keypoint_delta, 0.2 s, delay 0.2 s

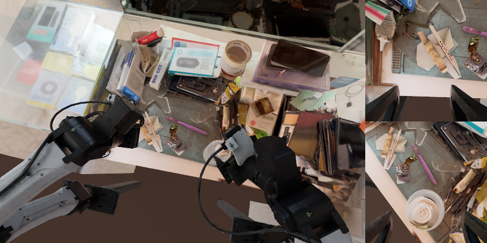R 126 560 58, -39 79 48, 78 1 62, 79. L -172 606 123, 3 95 30, 99 2 -14, 60. Camera 776, 0 97 25, 100 0 0

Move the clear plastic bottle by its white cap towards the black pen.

R523438470496500497503501503 L500500500504500499496500501
